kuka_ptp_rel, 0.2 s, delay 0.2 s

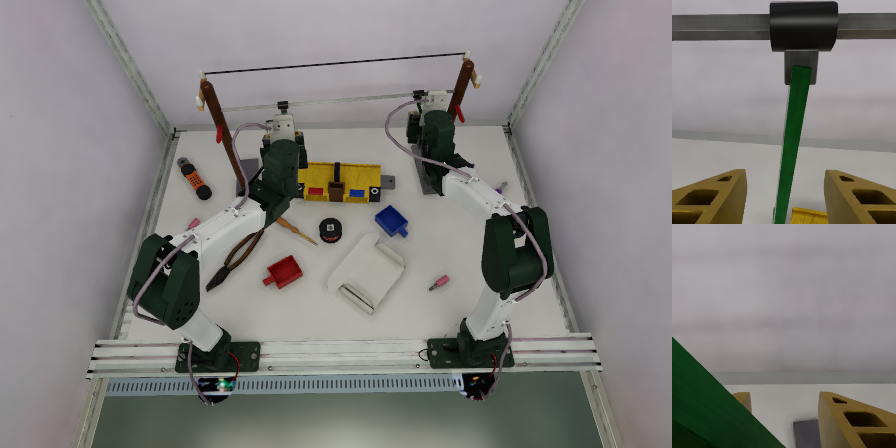R joints 14 101 75 12 17 3, 539 -216 258, 97 -4 -23, -4 -100 2, 32. L joints -32 92 67 12 -36 -8, 459 134 276, 98 8 -19, 8 -100 0, 39. Camera -172 10 950, 50 0 -87, -1 -100 -1

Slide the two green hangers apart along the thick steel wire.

R: PTP_REL {A1 0.04, A2 -0.55, A3 -0.68, A4 0.16, A5 0.10, A6 0.02}
R: GRIP(30.4)
L: PTP_REL {A1 -2.65, A2 1.13, A3 -3.25, A4 3.42, A5 -1.60, A6 0.01}
L: GRIP(39.8)
